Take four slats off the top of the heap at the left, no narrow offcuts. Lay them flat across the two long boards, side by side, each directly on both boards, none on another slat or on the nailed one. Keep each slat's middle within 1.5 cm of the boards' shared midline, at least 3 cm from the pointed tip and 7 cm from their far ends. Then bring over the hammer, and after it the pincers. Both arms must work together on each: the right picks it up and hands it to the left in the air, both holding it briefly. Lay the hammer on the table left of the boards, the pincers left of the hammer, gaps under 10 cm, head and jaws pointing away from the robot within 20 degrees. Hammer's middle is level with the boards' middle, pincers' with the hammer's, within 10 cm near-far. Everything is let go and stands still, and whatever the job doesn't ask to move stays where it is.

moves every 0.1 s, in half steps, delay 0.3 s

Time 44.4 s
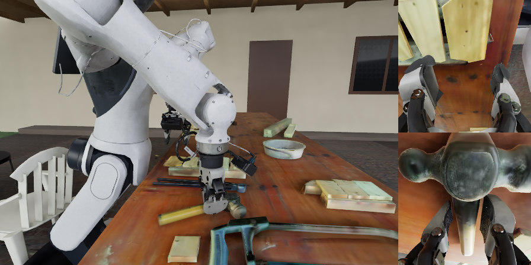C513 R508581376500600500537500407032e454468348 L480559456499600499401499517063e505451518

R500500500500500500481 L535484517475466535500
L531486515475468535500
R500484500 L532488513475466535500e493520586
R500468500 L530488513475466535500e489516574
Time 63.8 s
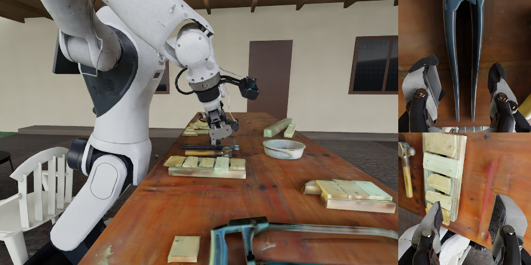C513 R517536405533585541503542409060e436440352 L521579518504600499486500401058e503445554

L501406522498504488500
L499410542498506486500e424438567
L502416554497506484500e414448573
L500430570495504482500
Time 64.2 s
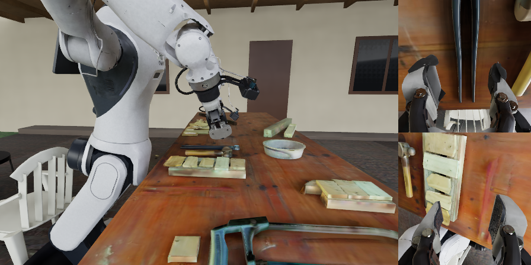C513 R517536405533585541503542409060e436440352 L521564520506600499485500401058e495435559

L501438578495506482500
L497454578498504486500
L499462574498502488500
L498474556498500494500
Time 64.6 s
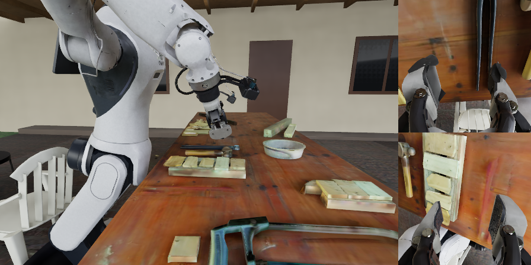C513 R517536405533585541503542409060e436440352 L522549532518598496480500402058e479425572

L497482540498498496500
L499492520e477502515
L496500506e490506510
hold
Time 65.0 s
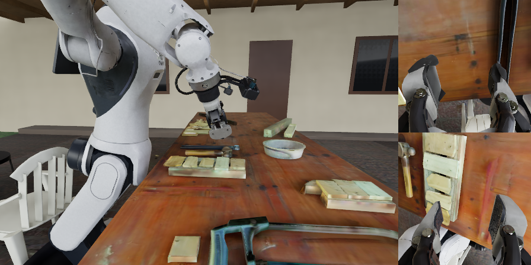C513 R517536405533585541503542409060e436440352 L522542545525597494478500403058e465421579

hold
hold
hold
hold
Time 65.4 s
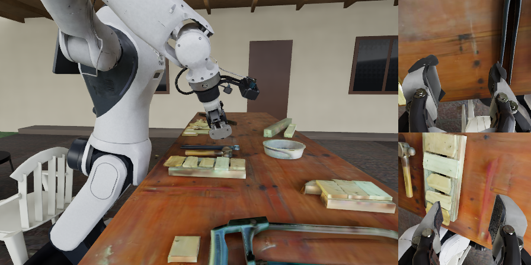C513 R517536405533585541503542409060e436440352 L522541546526596494478500402058e463421581

hold
hold
hold
hold
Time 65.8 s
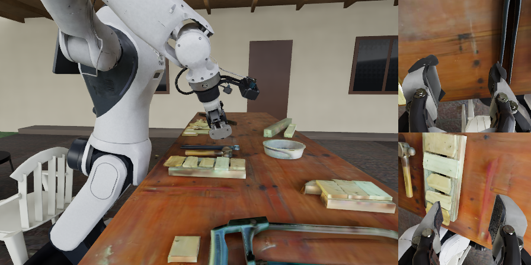C513 R517536405533585541503542409060e436440352 L522541546526596494478500402058e463421581

hold
hold
hold
hold
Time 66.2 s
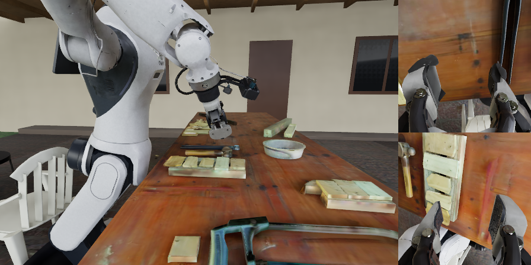C513 R517536405533585541503542409060e436440352 L522541546526596494478500402058e463421581

hold
hold
hold
hold
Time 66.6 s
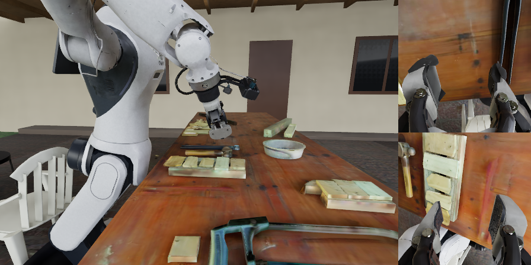C513 R517536405533585541503542409060e436440352 L522541546526596494478500402058e463421581

done
